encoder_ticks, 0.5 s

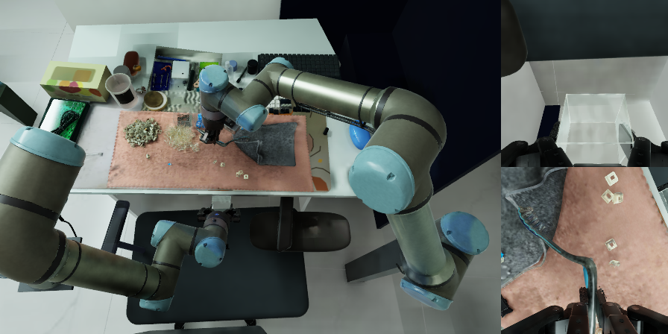R joints 139 -51 74 -117 -86 -8, 376 73 80, -1 10 -99, -84 54 7, 11. L joints -14 -57 121 -146 -51 -103, 176 58 -52, 64 -4 -77, 6 100 0, 64. Camera -164 -25 1031, 41 -2 -91, -4 -100 0
3630,1470,2886,711,1068,1962,11,1886,1402,3421,388,1469,876,64

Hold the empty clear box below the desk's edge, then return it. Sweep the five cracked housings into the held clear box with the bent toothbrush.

3653,1495,2854,723,1071,1925,0,1893,1404,3420,383,1470,884,44
